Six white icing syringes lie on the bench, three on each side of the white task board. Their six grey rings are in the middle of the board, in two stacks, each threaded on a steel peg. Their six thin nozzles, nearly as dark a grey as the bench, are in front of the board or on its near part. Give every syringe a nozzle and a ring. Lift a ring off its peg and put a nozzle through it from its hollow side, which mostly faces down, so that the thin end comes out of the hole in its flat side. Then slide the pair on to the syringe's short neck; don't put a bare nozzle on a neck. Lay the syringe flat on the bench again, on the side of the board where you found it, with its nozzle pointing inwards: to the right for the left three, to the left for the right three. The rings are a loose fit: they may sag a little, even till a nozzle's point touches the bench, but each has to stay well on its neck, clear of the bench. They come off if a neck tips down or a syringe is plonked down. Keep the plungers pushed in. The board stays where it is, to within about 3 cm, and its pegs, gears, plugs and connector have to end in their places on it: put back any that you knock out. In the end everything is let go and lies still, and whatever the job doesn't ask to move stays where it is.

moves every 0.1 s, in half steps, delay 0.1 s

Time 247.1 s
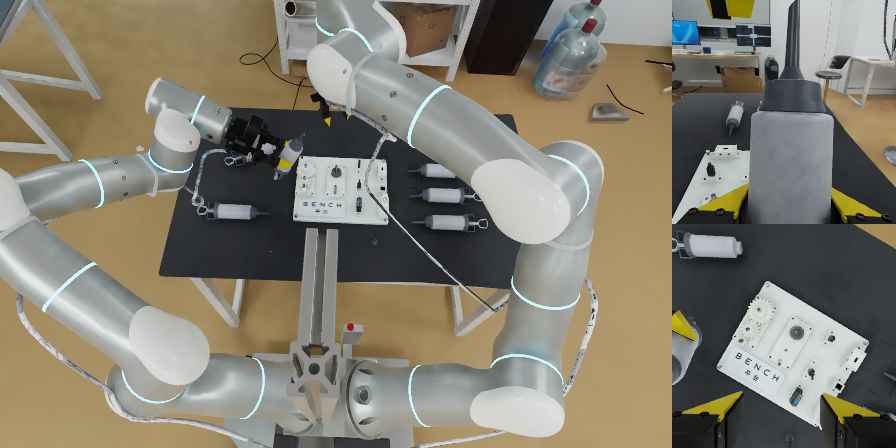C560 R505683429500600501589500546047e575609325 L474709418588544485484499401043e354639332

R505546510 L441516517505494524490
R505550510 L439518517505494526490
R501554514 L433530516504496532490
R503548510 L443520517503496524490
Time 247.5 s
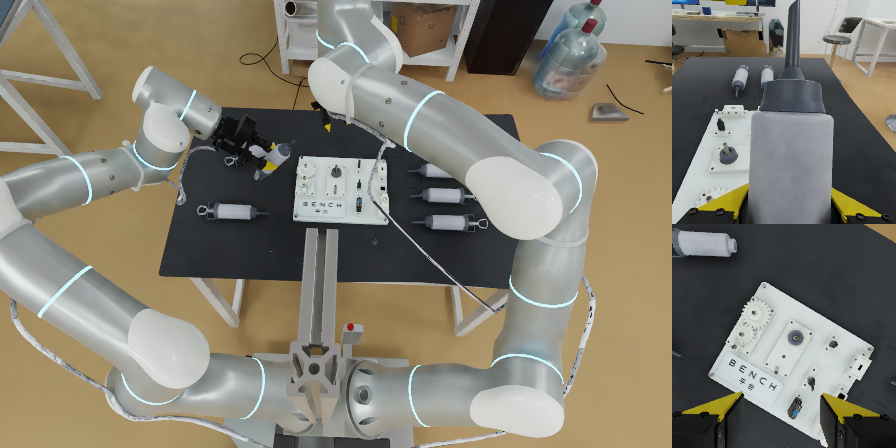C560 R505691432499600501589500546047e574611328 L463714419578561489486499401043e354635328

R504550508 L445526521505494524490
R503552514 L443542515504494530490
R505546510 L455534514503496524490
R504550508 L455536516503496524490
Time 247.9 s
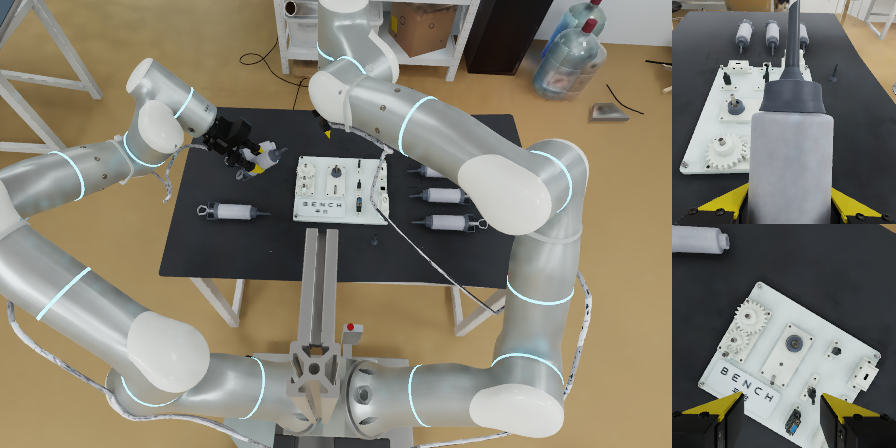C560 R505700434500600501589500546047e573613330 L453721422566575492489499401043e356632326

R503552512 L449548515504494530490
R503546510 L461542512503496524490
R505550510 L461542514501496524490
R503552514 L453550515502496528490
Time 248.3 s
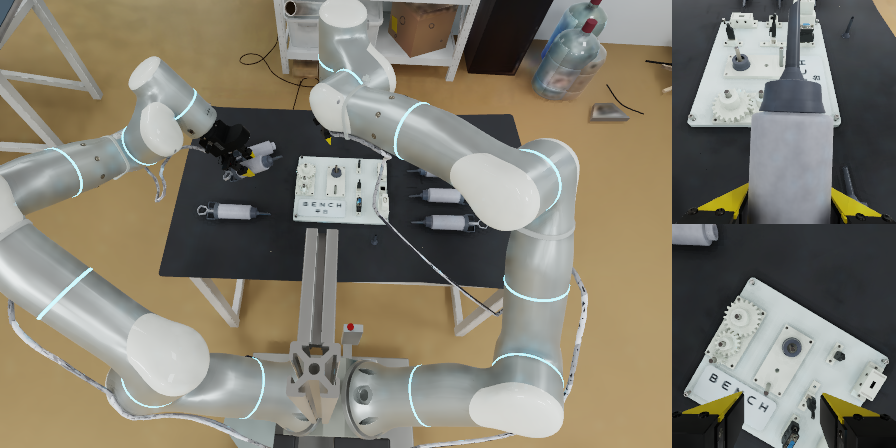C560 R505709437500600500589500546047e572616333 L444729424552586496492500400043e357631327

R503546510 L461542514503498524490
R505552510 L461544512501496524490
R501554514 L455552514502496530490
R505546510 L465542512501498524490
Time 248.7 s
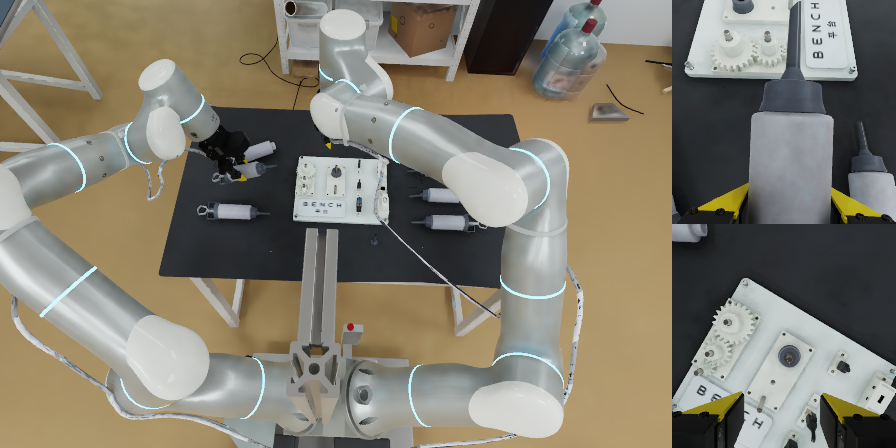C560 R506717440499600501589500546047e570619336 L435738426535594498495500400043e360630329

R505552510 L472544509501498524490
R501552514 L470552508502498528490
R502544508 L482542503499500522490
R502540506 L490536503499500518490
